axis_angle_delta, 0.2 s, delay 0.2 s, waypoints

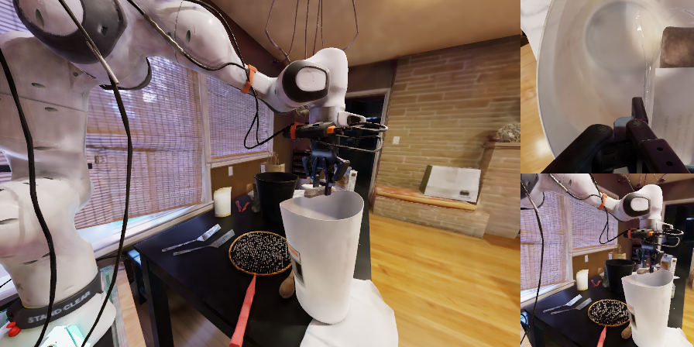R 536 -332 365, 0 -3 -100, 22 98 -3, 37. Camera 87 -524 510, 70 69 -21, 70 -71 1

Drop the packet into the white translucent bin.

position: 0.0 -0.4 0.0; rotation: 0.92 -0.05 0.39 2.2; gripper: 0.0
